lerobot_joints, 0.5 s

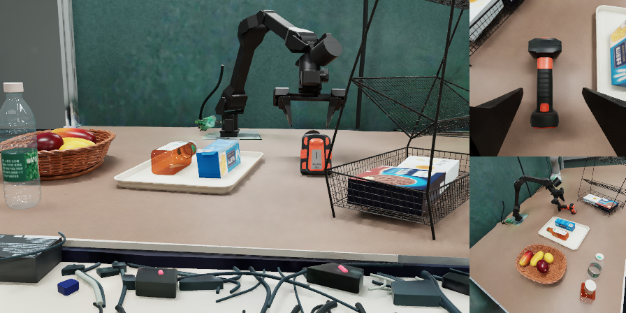R joints 37 117 92 -37 20 31, 432 250 108, 56 -1 -83, 0 -100 2, 86. Camera 1682 181 270, -98 -10 -20, -10 100 0
{"j1.pos": 36.9, "j2.pos": 117.3, "j3.pos": 92.4, "j4.pos": -37.1, "j5.pos": 20.4, "j6.pos": 31.4, "grip.pos": 100}

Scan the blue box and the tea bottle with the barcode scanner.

{"j1.pos": 36.5, "j2.pos": 122.8, "j3.pos": 94.7, "j4.pos": -33.8, "j5.pos": 20.0, "j6.pos": 31.1, "grip.pos": 100}
